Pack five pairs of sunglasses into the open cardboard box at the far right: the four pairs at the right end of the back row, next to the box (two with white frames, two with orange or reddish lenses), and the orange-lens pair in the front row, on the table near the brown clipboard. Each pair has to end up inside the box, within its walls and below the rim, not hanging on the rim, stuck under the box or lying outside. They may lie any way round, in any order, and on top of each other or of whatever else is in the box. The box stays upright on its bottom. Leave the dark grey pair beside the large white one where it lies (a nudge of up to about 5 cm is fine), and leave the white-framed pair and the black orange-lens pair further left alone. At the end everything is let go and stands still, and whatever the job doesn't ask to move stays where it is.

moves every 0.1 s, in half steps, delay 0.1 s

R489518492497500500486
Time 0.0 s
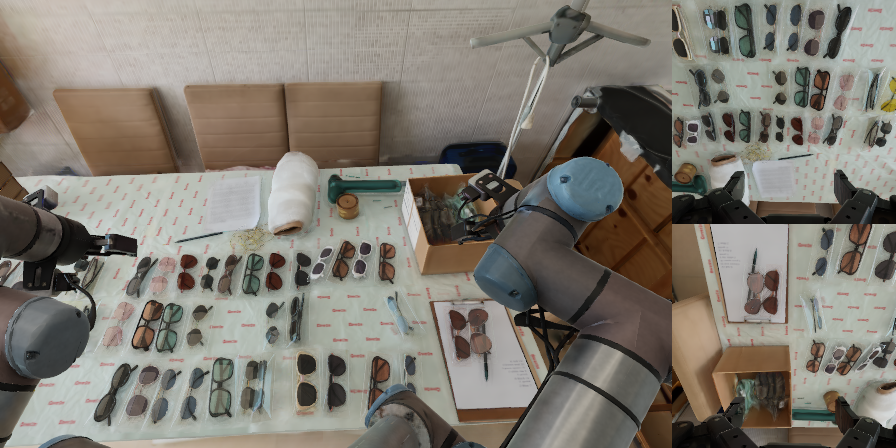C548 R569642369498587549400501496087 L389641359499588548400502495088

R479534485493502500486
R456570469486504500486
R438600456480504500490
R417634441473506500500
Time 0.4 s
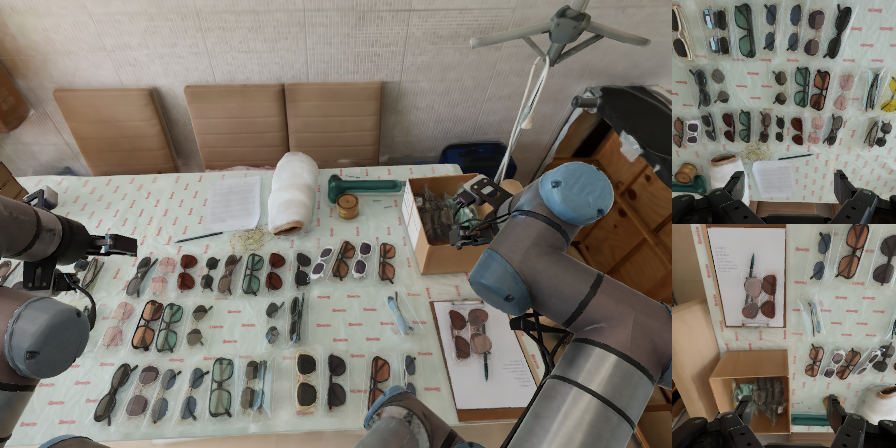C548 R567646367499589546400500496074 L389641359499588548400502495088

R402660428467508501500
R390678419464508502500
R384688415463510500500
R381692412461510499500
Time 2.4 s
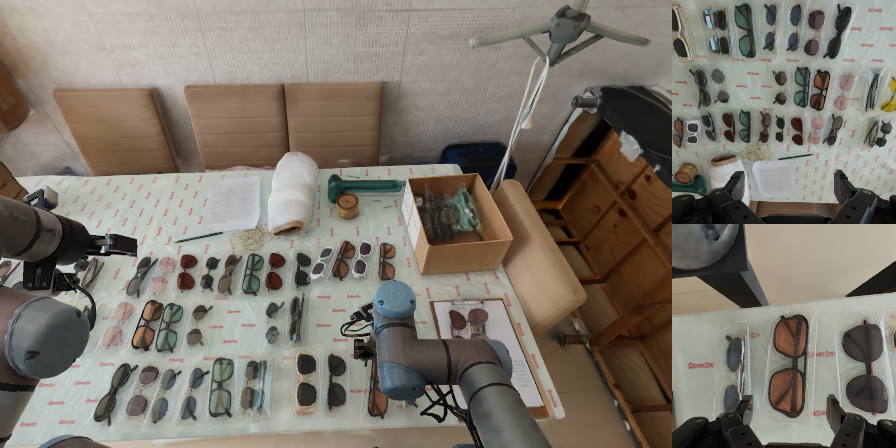C548 R525727337500600500400500507073 L389641359499588548400502495088

hold
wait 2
R499514487500504500494
R497528473500508500494
R498546462500512500494
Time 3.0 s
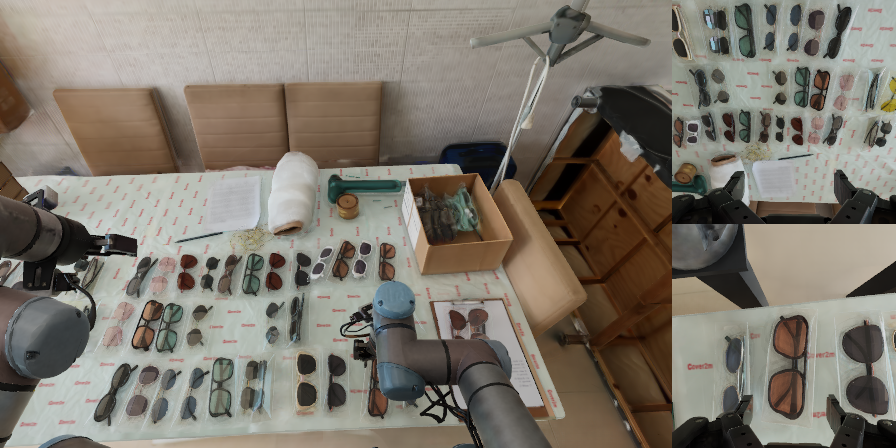C548 R524728336500600500400500508073 L389641359499588548400502495088

R495558455502514501490
R496560460502510501500
R496558468502508501500
R498554479
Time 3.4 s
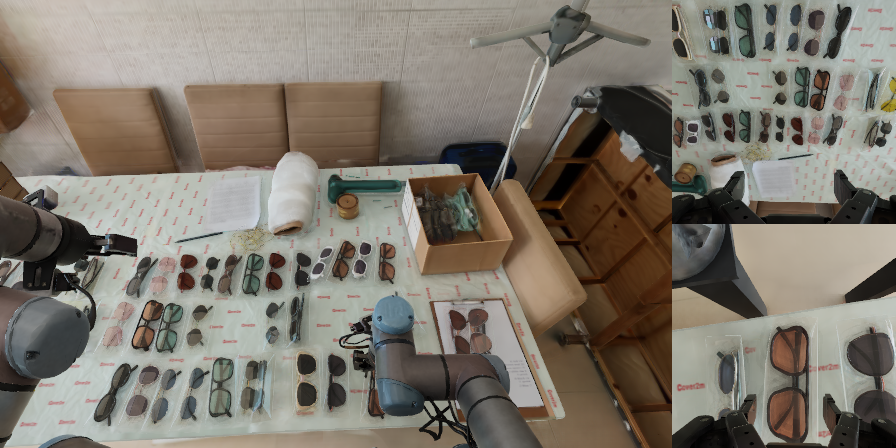C548 R524734332500600500401500513065 L389641359499588548400502495088

R498552486
R497550493
R500550497
R498548499
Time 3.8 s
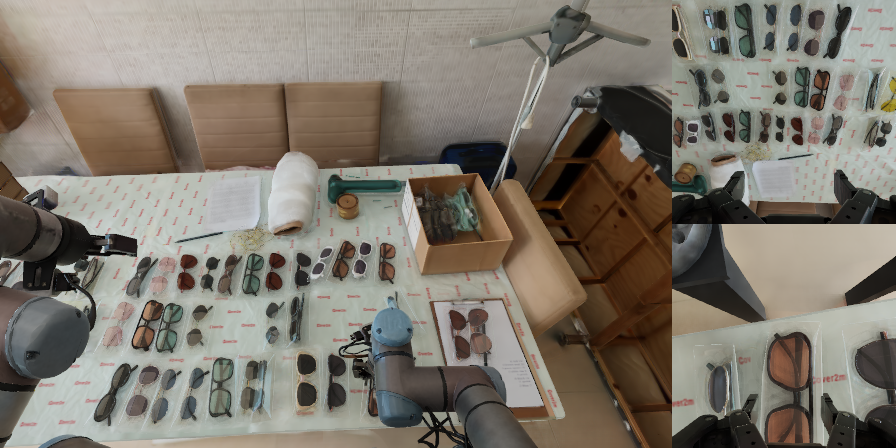C548 R524741330500600500401500514063 L389641359499588548400502495088

R500546500
R500532500500500500460
R500522500500500500460
R500510500500500500460
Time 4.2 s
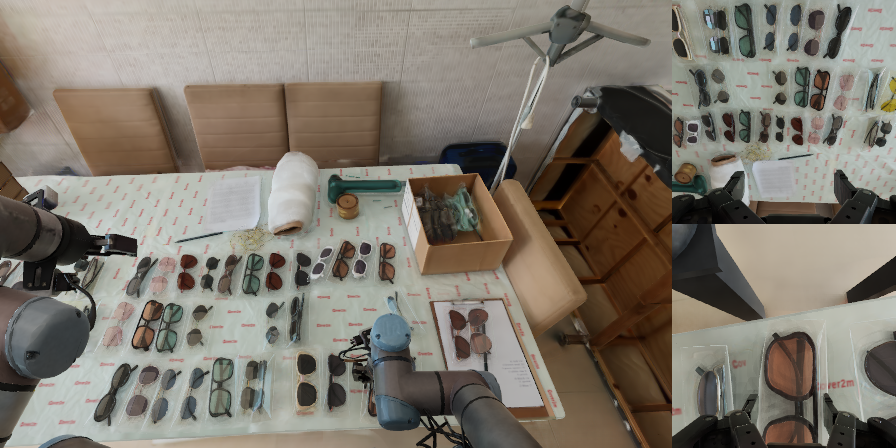C548 R524746329500600500401500514063 L389641359499588548400502495088

R500504500
R500502500500500500460
R500500500500500500460
R500500500500500500460
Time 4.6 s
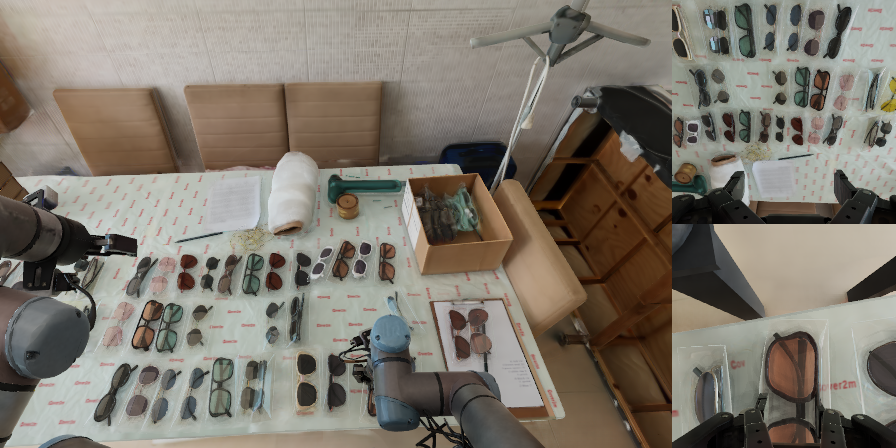C548 R524747330500600500401500514044 L389641359499588548400502495088

R500500500500500500460
R500478500
R500458500
R502412504499490502490
R506374512499480502490
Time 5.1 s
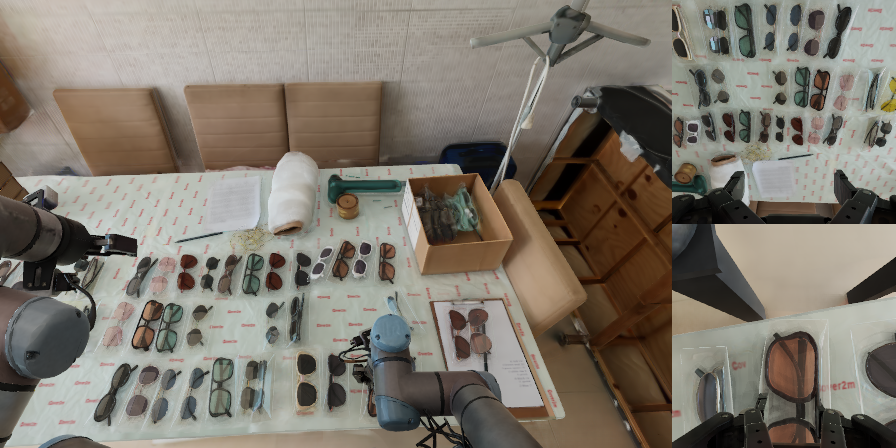C548 R524745329500600500401500514044 L389641359499588548400502495088

R534356549496452502490
R558348583495430504490
R588364624494414505490
R611384655494406505490
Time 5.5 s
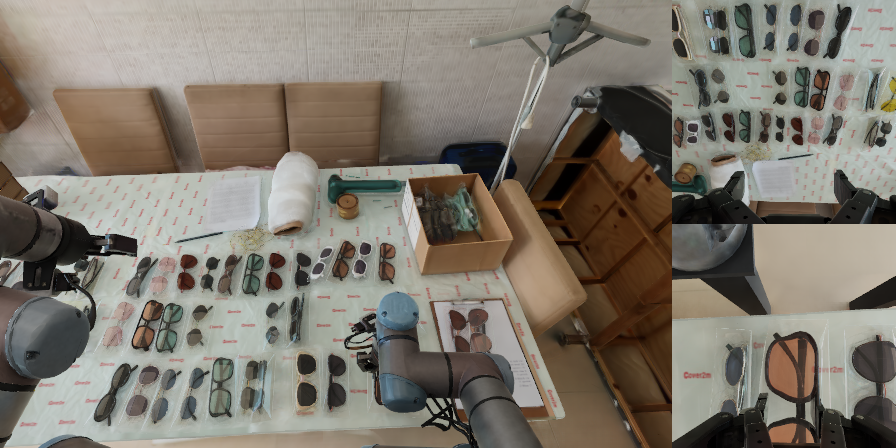C548 R527730334499600499400499498044 L389641359499588548400502495088

R624402674493402507490
R633416686493402507490
R638424692493402507490
R642428694494402505490
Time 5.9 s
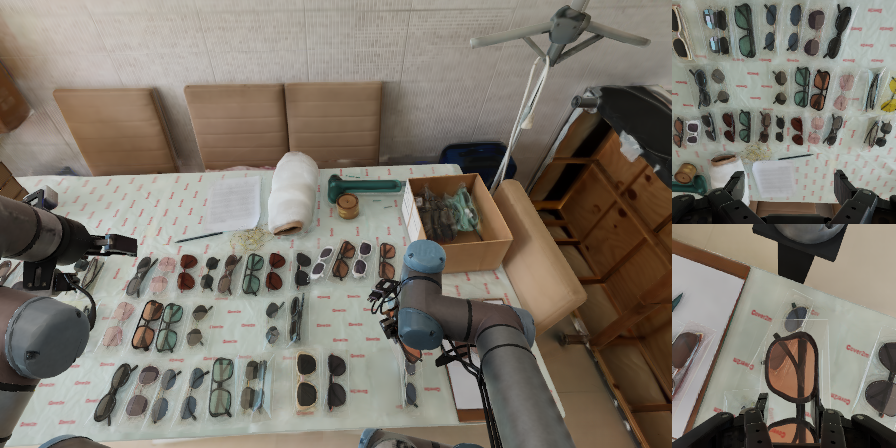C548 R540717354498600495409496459044 L389641359499588548400502495088

R643430695494402505490
R643430695494402505490
R643432695494402505490
R644434698493402507490
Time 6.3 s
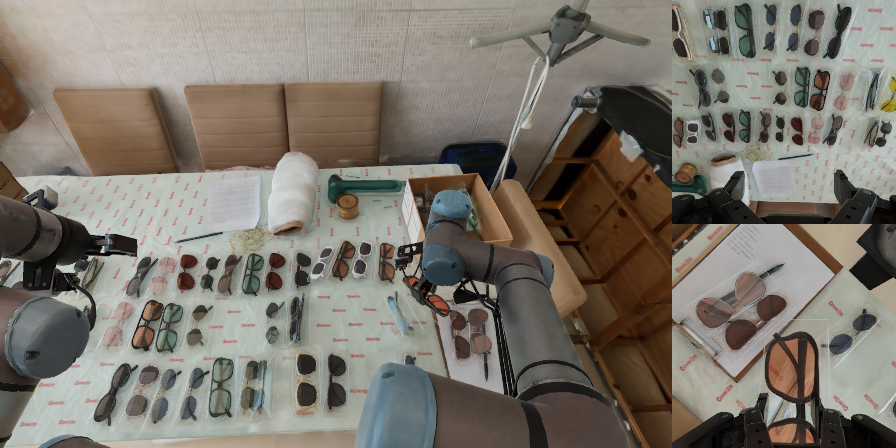C548 R557708377499600491433493426044 L389641359499588548400502495088

R644440698493402507490
R645446699493402507490
R645458699493402507490
R647468701494402505490
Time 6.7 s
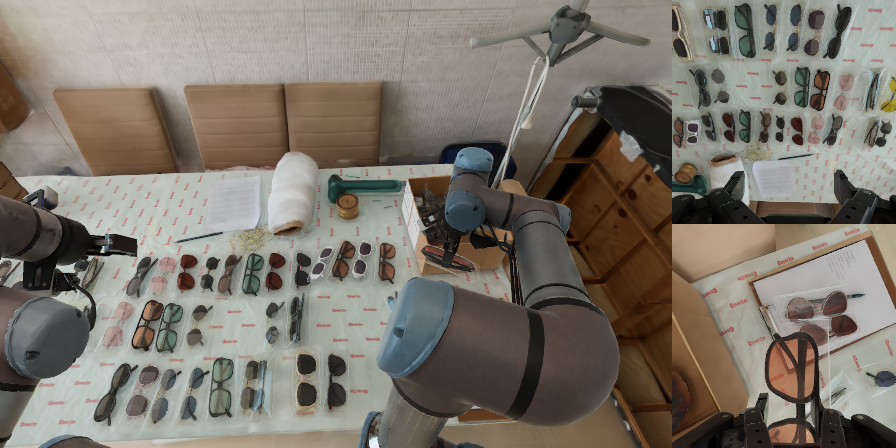C548 R573701401500599488468489406044 L389641359499588548400502495088

R645488699494398505490
R646506698494396505490
R628560668494412505490
R611608638495430504490
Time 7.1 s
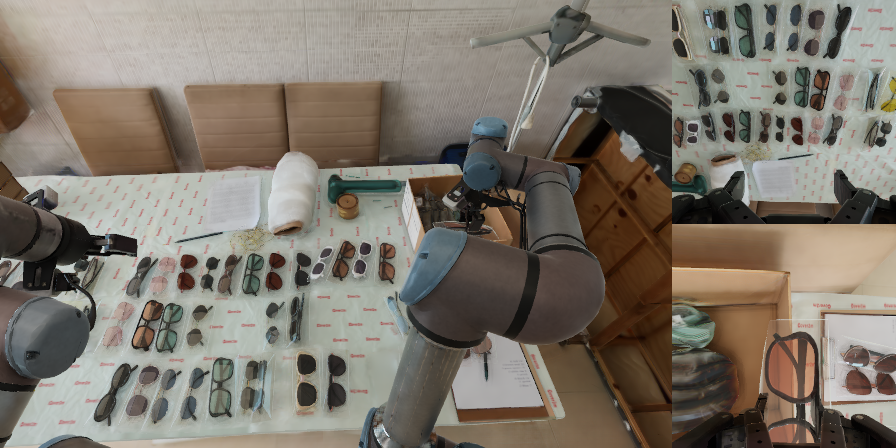C548 R590699425503599486510486401044 L389641359499588548400502495088

R579656589496454502490
R554690548497474500490
R532686520499486502490
R519676501499494502490
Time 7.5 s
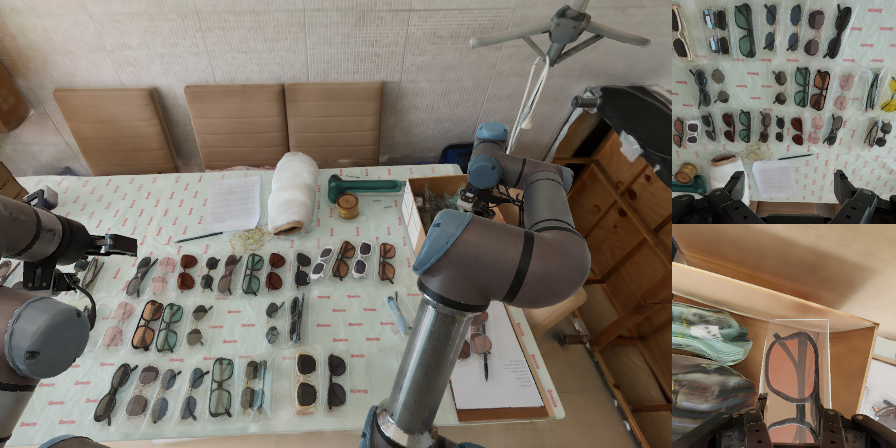C548 R601715438506599485532484407044 L389641359499588548400502495088

R512642494
R507612493
R505584493
R505566493
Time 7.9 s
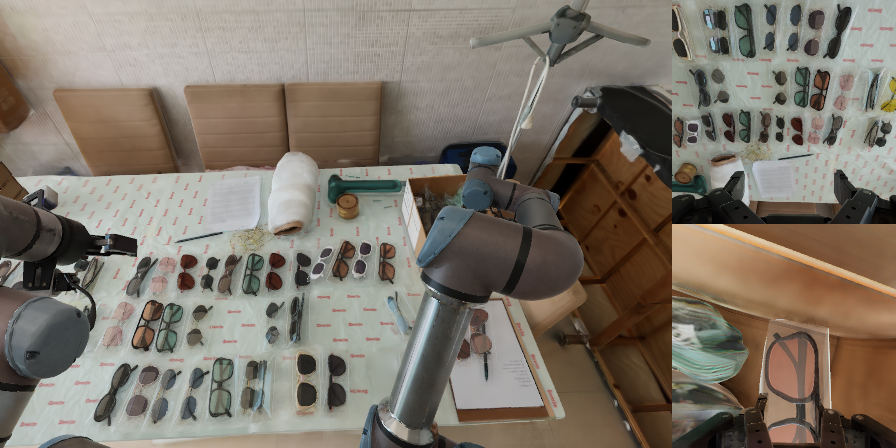C548 R602733438505599485534484407044 L389641359499588548400502495088

R505546496
R504530498
R504516498
R503508500
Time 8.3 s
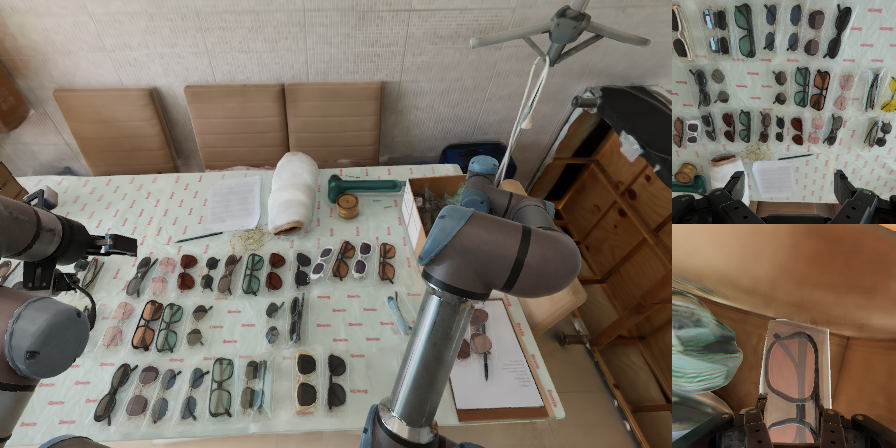C548 R603739437505599485534484407044 L389641359499588548400502495088

R503504500
hold
hold
hold
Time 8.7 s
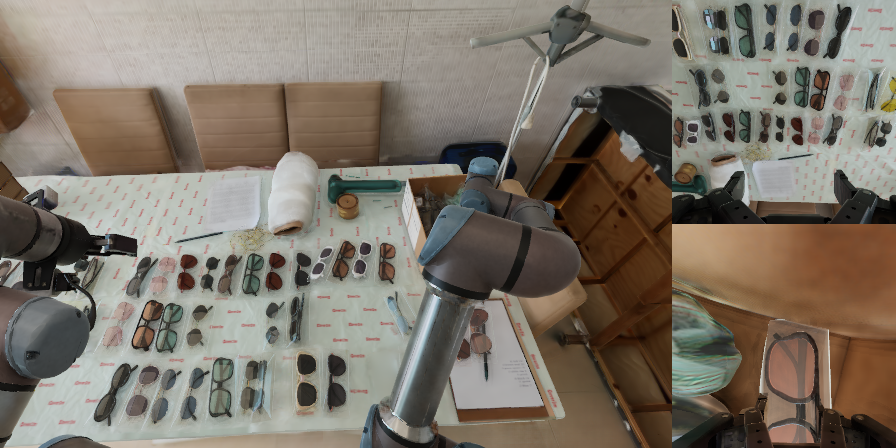C548 R603740437505599485534484407044 L389641359499588548400502495088

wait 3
R500498500501500498514
R500498500501500498513
R500498500500500500513
R500496500500500500513
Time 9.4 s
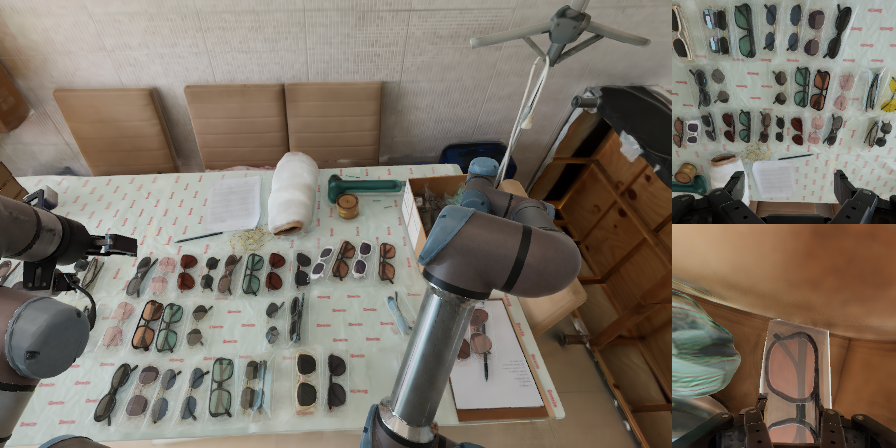C548 R603740437505599485534484407046 L389641359499588548400502495088

R499476502500500500509
R498456503
R497414508501508498500
R495378511501516498500
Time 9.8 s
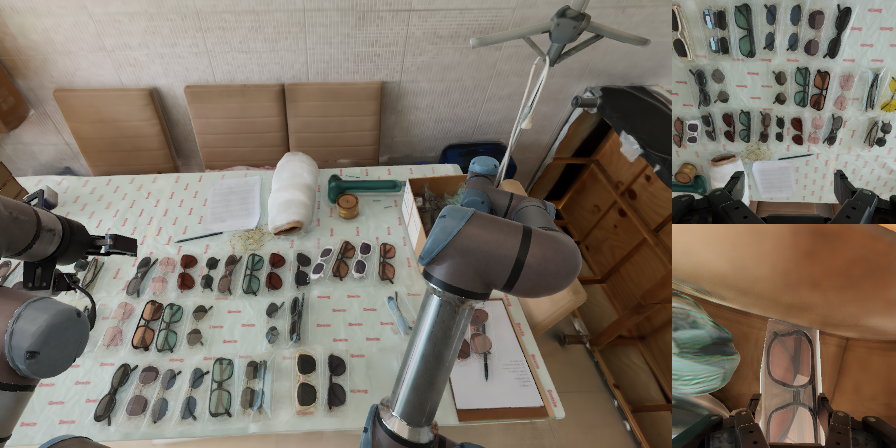C548 R603738437505599485534484407057 L389641359499588548400502495088

R490338515502542497500
R484308516505566496500
R451310514506590495517
R421322510507604493517
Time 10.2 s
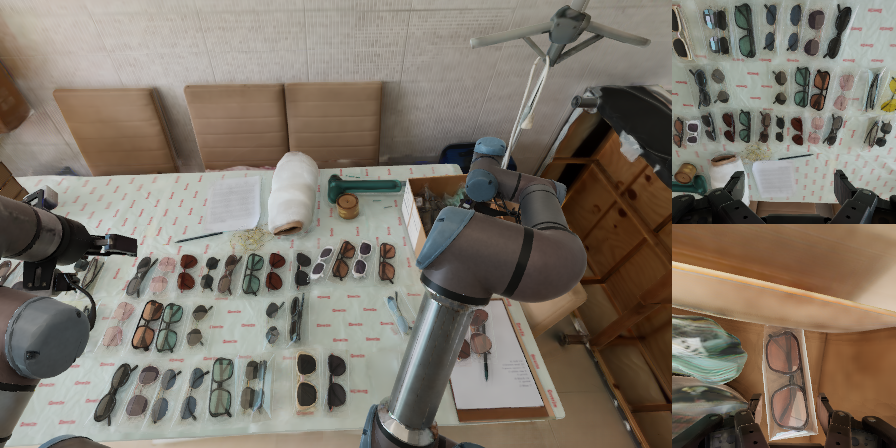C548 R602721439504599485520485403057 L389641359499588548400502495088

R372364507507610493517
R331404502507614493516
R299442499507612493500
R277470496507612493500
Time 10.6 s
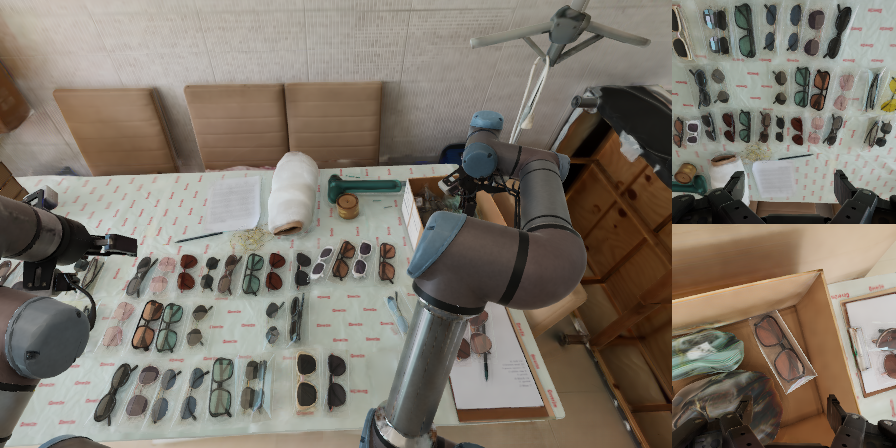C548 R589704440501599487475488404074 L389641359499588548400502495088

R268494492506610495500
R261508491506610495500
R261522491506608495500
R261532491506608495500
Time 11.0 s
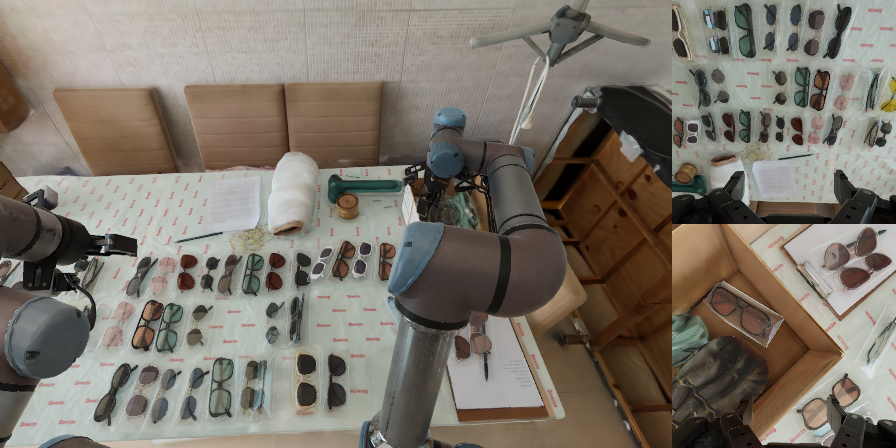C548 R562702439499600490434492425074 L389641359499588548400502495088

R261544491506608495500
R263552491506608495500
R263560491507608493500
R266568490506608495500
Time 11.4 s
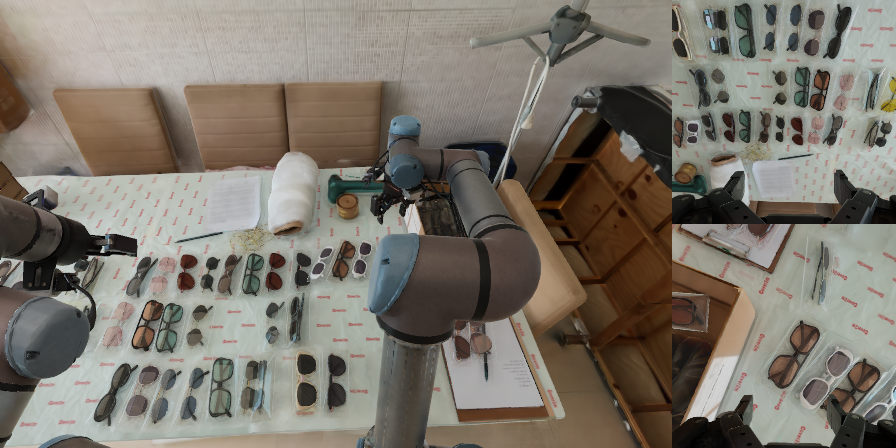C548 R534706439498600494408496461074 L389641359499588548400502495088

R269574490505606493500
R272576490506604495500
R301584490503592495500
R330590494505580496500
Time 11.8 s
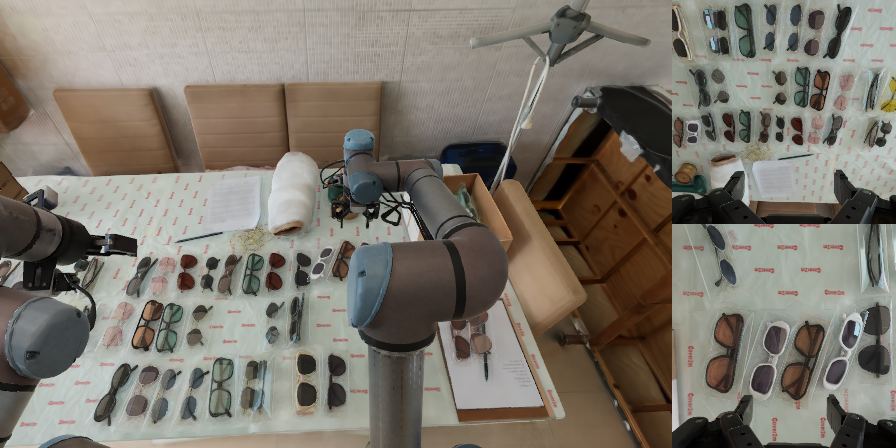C548 R506714438498600498400499504074 L389641359499588548400502495088

R379584497502556497500
R421578498502536497500
R454556499501520498500
R474538499501510498500
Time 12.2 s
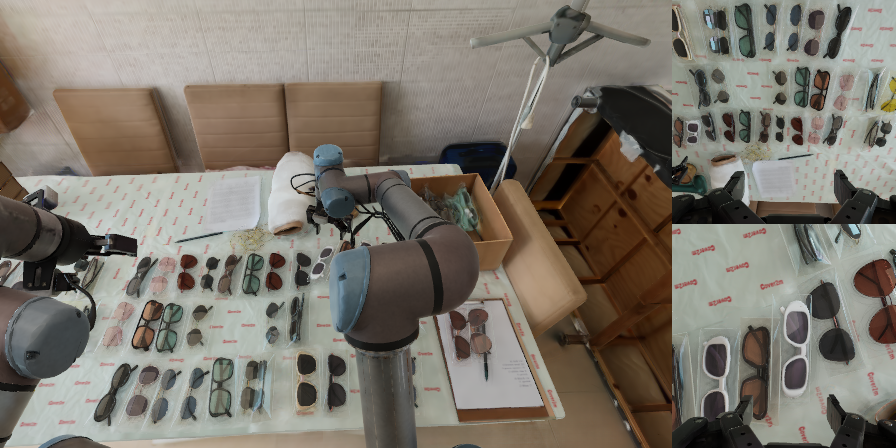C548 R490723437500600500405500531074 L389641359499588548400502495088

R487524498
R494514498
R497510498
R498508499
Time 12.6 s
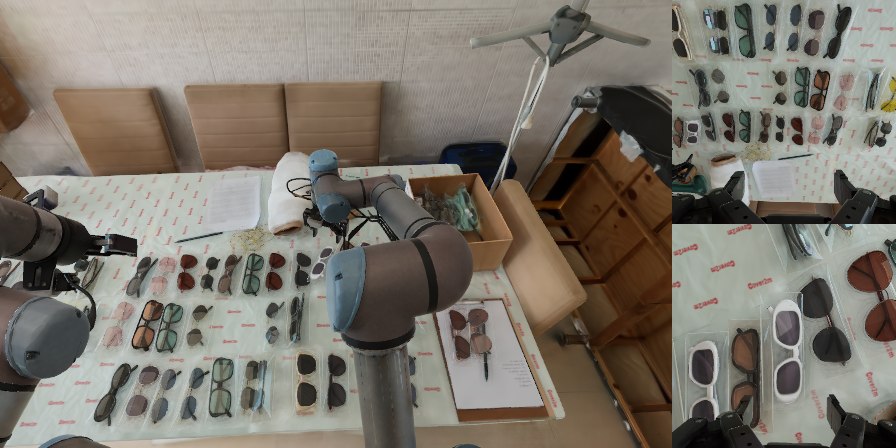C548 R488726437500600500406500534074 L389641359499588548400502495088

R498506499
R498504499
hold
hold
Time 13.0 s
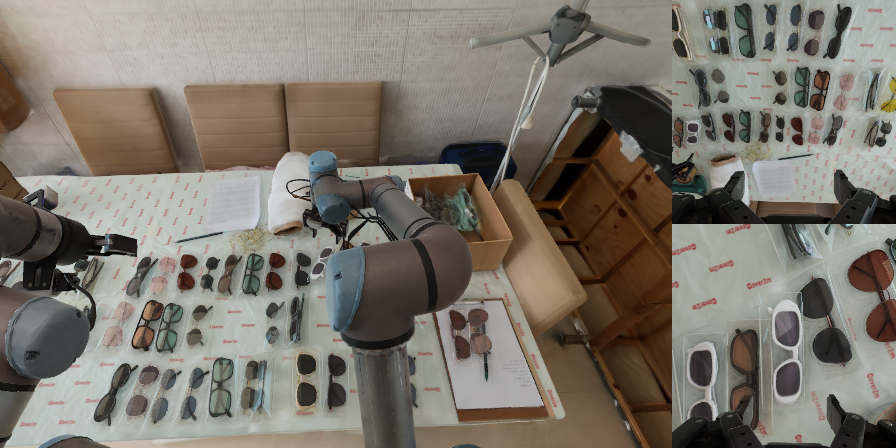C548 R487727437500600500406500534074 L389641359499588548400502495088

hold
hold
R506506516500500500479
R511516533500498500479
R518526557500498500479
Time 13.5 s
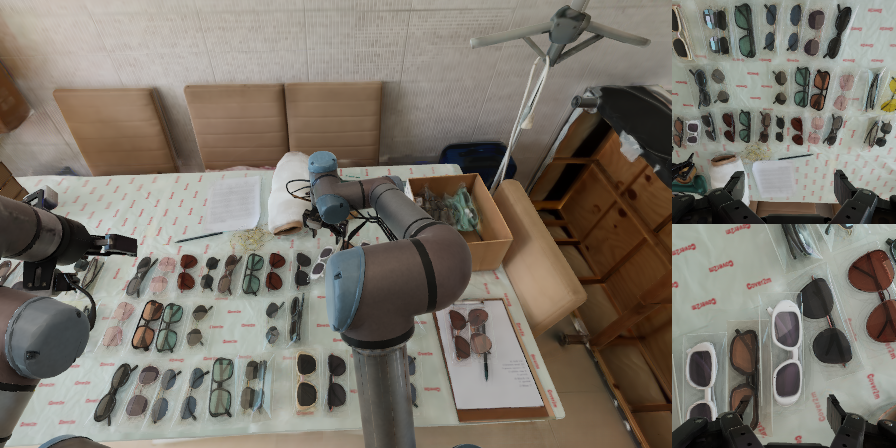C548 R487728437500600500406500534073 L389641359499588548400502495088

R524536576500496500490
R526544580500496500495
R526548580
R522552565
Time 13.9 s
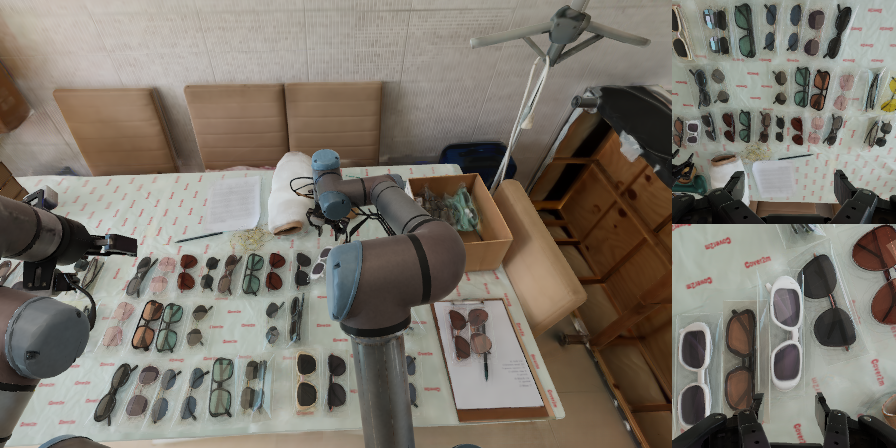C548 R489732445500600500405500532053 L389641359499588548400502495088

R518554550
R514556532
R508558520
R504556508
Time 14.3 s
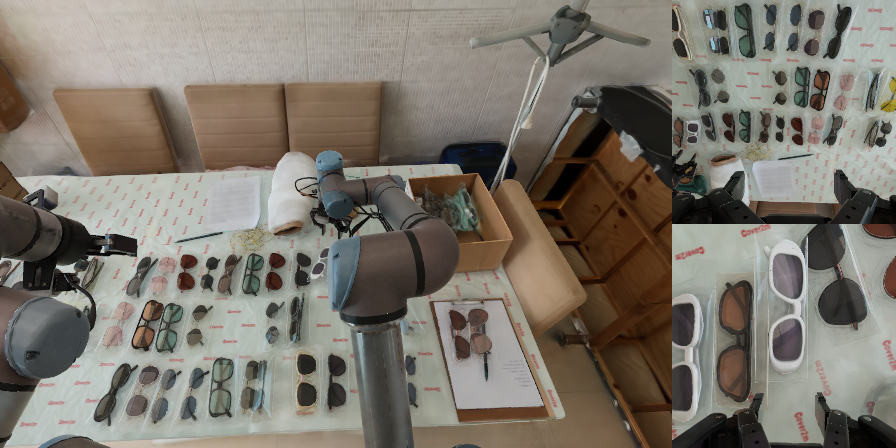C548 R491738451500600499405501532053 L389641359499588548400502495088

R501556498
R495544479
R491532464
R486520454
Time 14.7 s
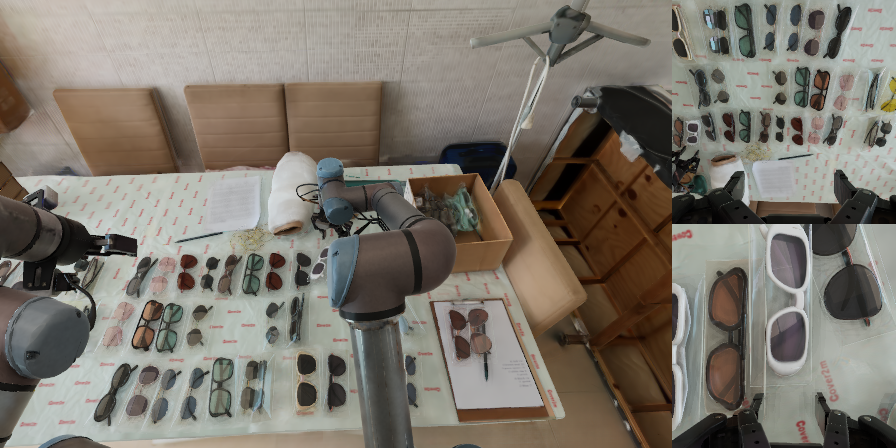C548 R492745451500600500405500532053 L389641359499588548400502495088

R482508446
R481498444
R480496442
R480496439
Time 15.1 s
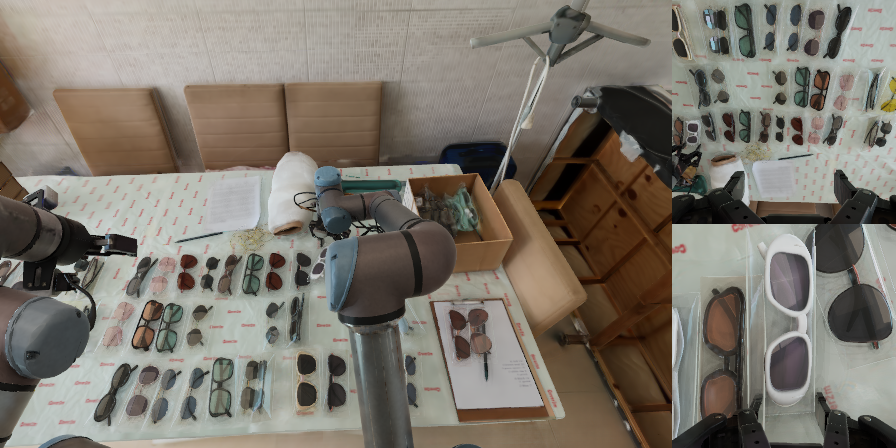C548 R490747444500600499405501532053 L389641359499588548400502495088

R480494439
R481494444
R483494448
R487494464502500501460
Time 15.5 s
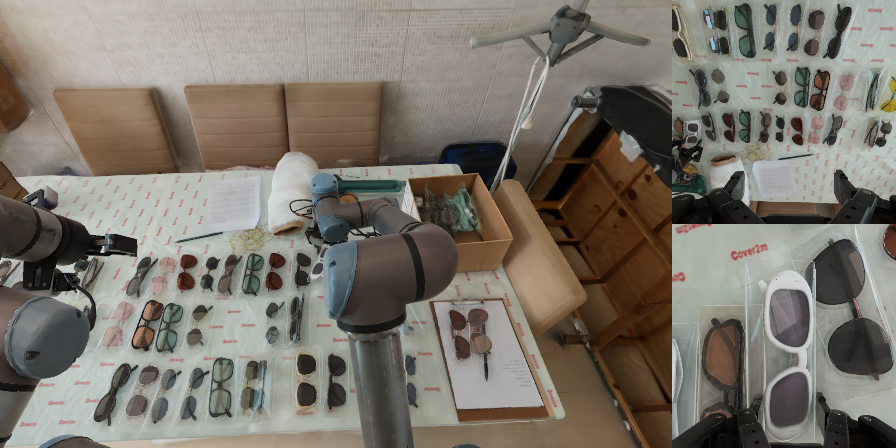C548 R487748437500600499405501532053 L389641359499588548400502495088

R492494477502500501460
R494494488502500501460
R496494495
R498494499502500501463
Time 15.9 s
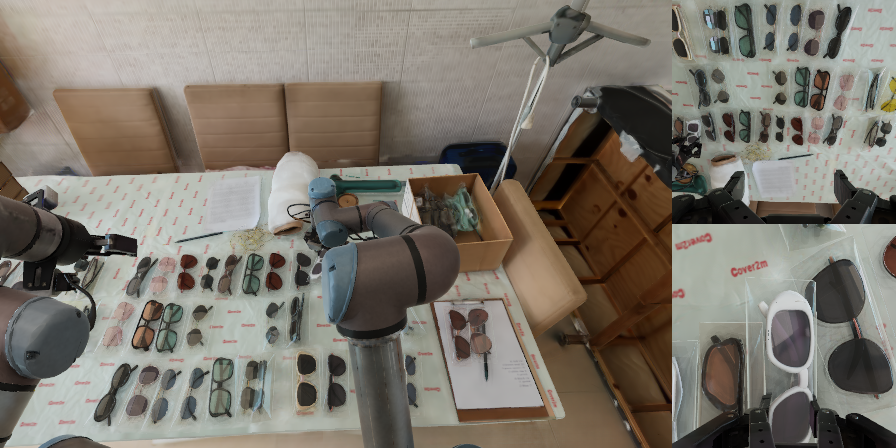C548 R486747434500600500405500532037 L389641359499588548400502495088

R500494500500500500462
R499494502500500500462
R500496503
hold
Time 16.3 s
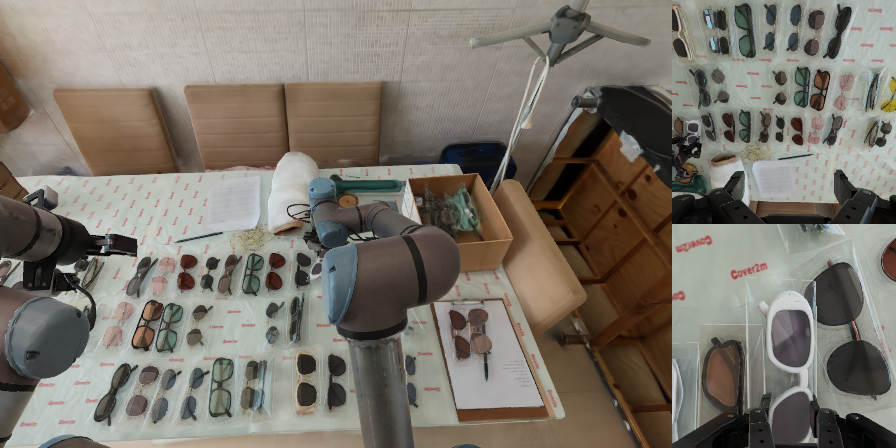C548 R486747433500600500405500532037 L389641359499588548400502495088

hold
hold
hold
hold
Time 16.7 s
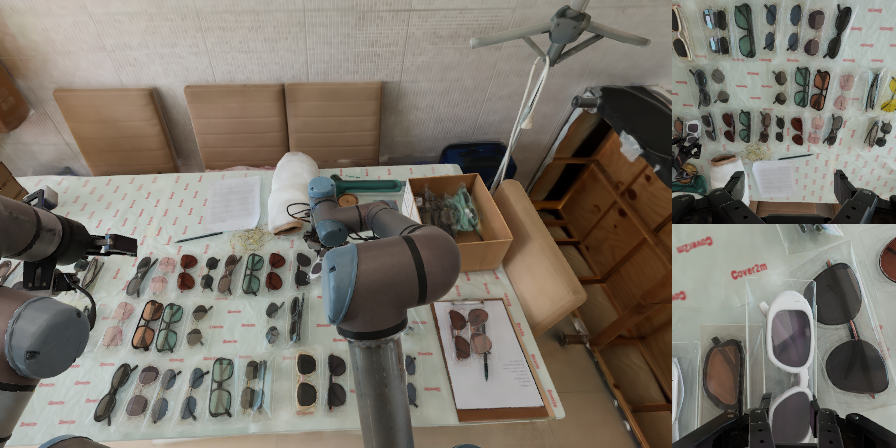C548 R486746434500600500405500532037 L389641359499588548400502495088

hold
R501504498
R501504498
R501504498
R501504498
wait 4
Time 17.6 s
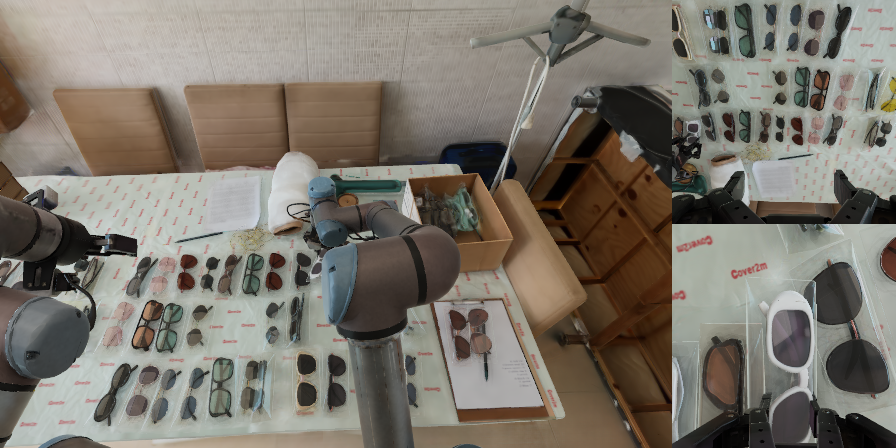C548 R486747434500600500405500532037 L389641359499588548400502495088

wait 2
R500478500
R500456500
R504414501500504500490
R509372504502510501490
R550348506500524500490
R587334508498538499490
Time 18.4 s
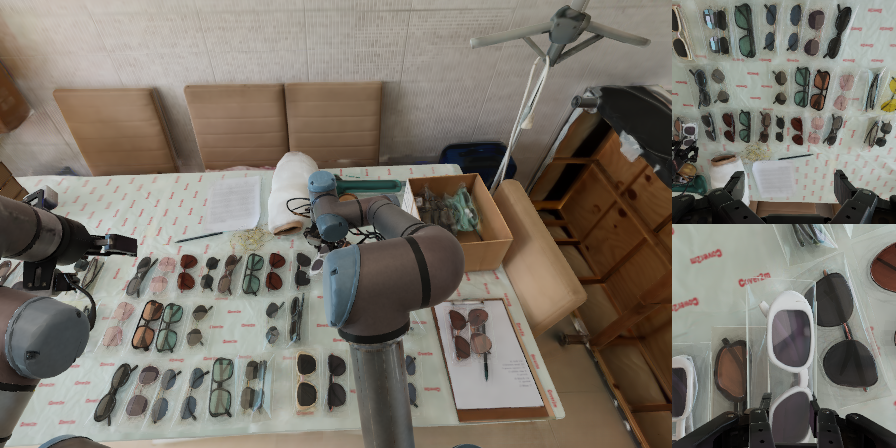C548 R487739433500600499406501533037 L389641359499588548400502495088

R637346511498548499490
R673360513498552496490
R697376513498554496490
R712386513498556496490
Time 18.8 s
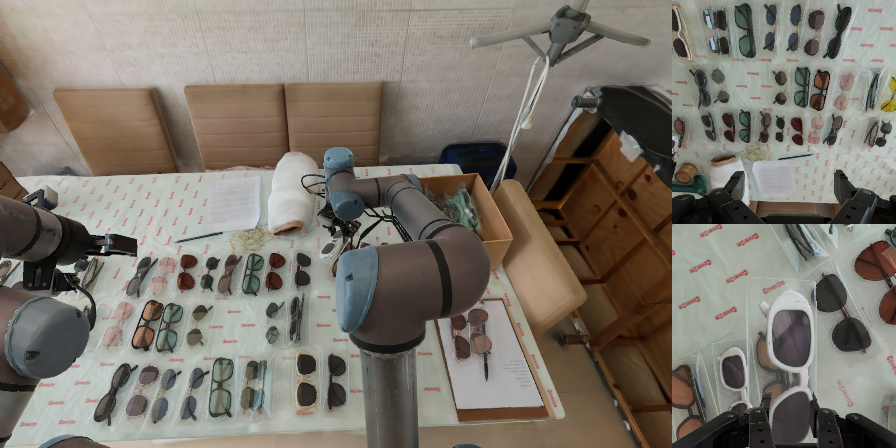C548 R501722435501600498413502549037 L389641359499588548400502495088

R719392514498556496490
R723396514498556496490
R728406515498556496490
R730414514498556496490
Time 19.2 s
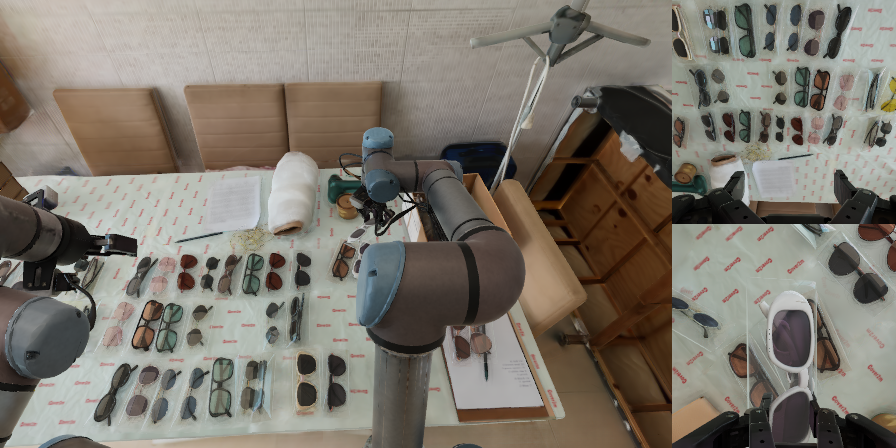C548 R527709436502600496426504568037 L389641359499588548400502495088

R733428514497556498490
R738440515497556498490
R740454514497556498490
R743466514498556496490
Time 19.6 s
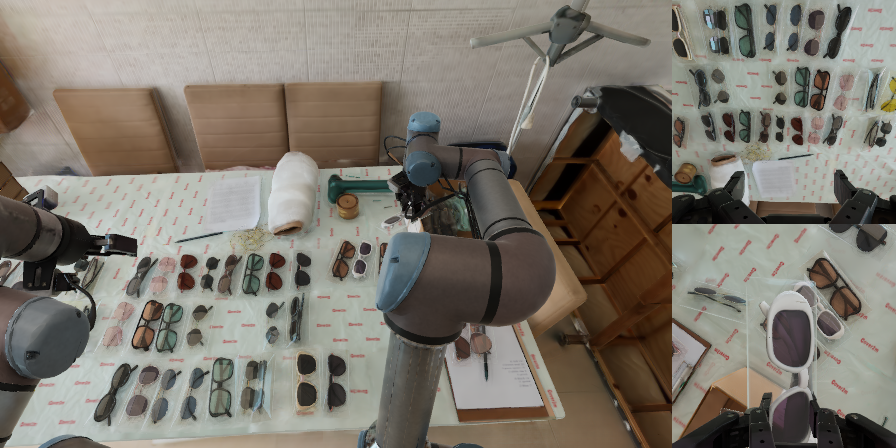C548 R555701438502600494444506583037 L389641359499588548400502495088

R743484514498558496490
R743496514498558496490
R724540510498554496490
R705582509497548498490
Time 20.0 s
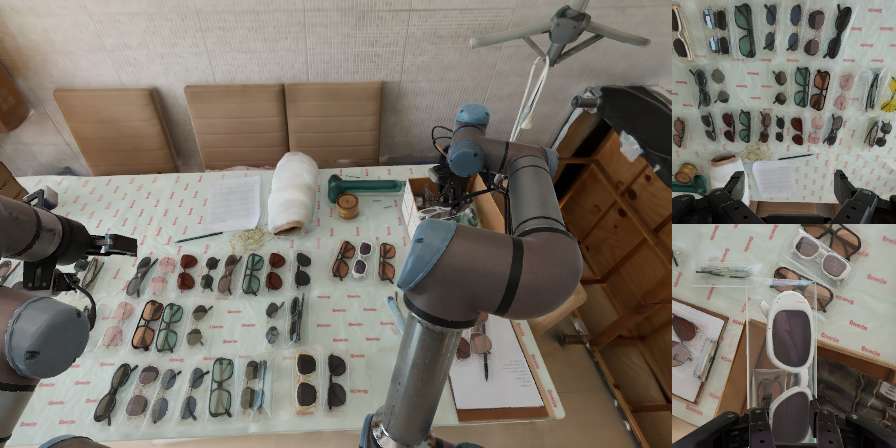C548 R584698440502600493465507593037 L389641359499588548400502495088

R653630503498534499490
R606666499498522499490
R562670495500512500490
R532664493500506500490
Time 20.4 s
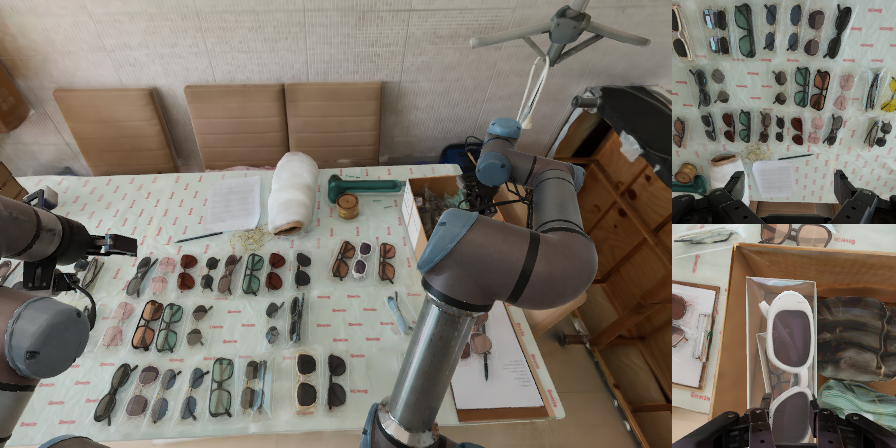C548 R604712441501600492480508598037 L389641359499588548400502495088

R515632493
R506604495
R502580494
R501562496
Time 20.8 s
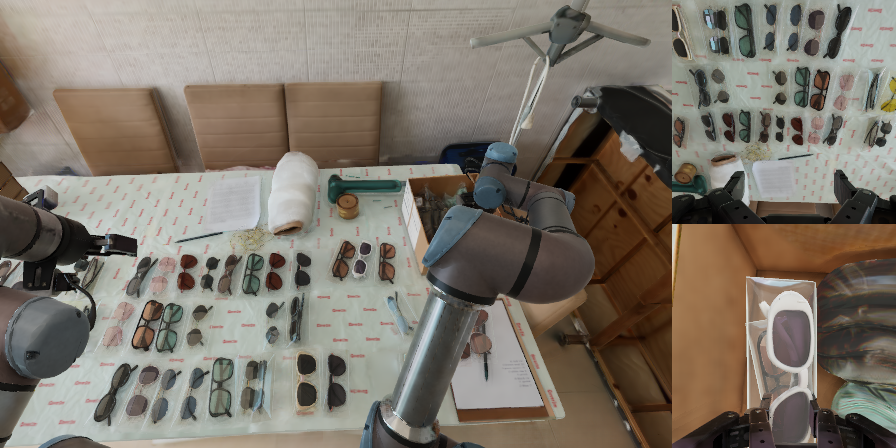C548 R607729440501600492482508598037 L389641359499588548400502495088

R500542497
R498526499
R500514500
R500508500
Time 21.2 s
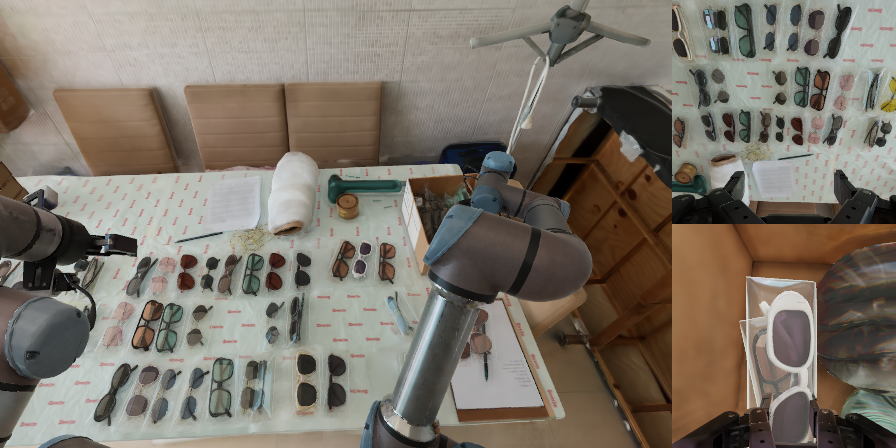C548 R607734440501600492482508598036 L389641359499588548400502495088

hold
hold
hold
hold
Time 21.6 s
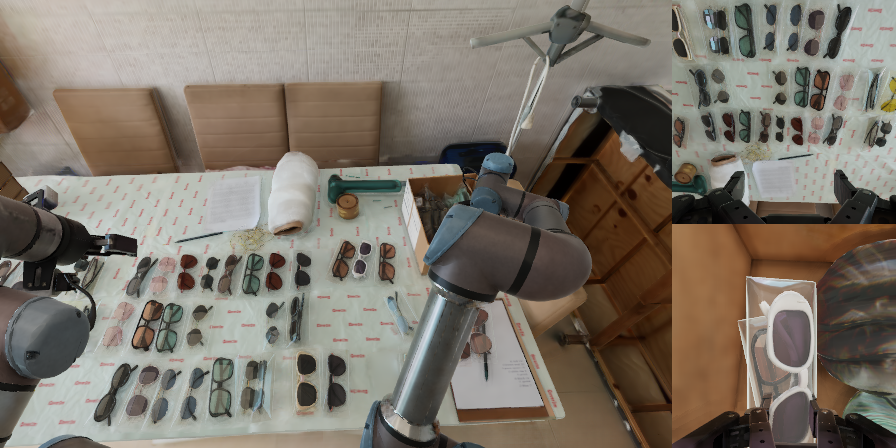C548 R607735440501600492482508598036 L389641359499588548400502495088

hold
R500496500500500500517
R500496500500500500517
R500496500500500500517
R500496500500500500517
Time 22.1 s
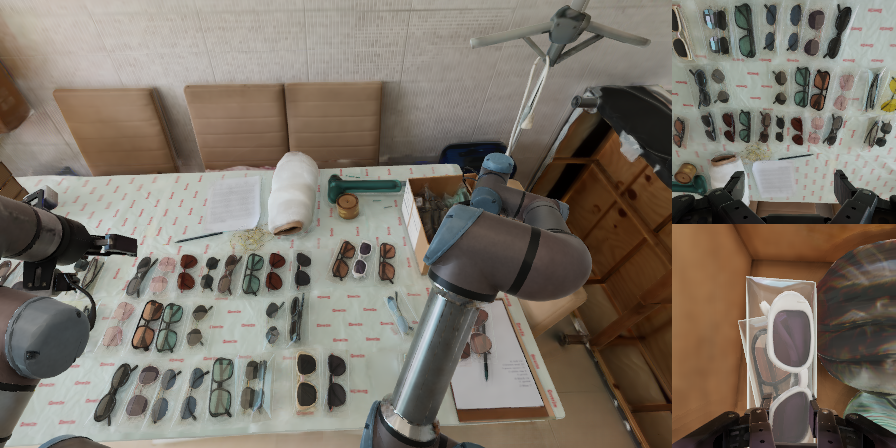C548 R607736440501600492482508598039 L389641359499588548400502495088

R500476503500500500512
R500458503
R501416506500496500500
R500384507501492498500
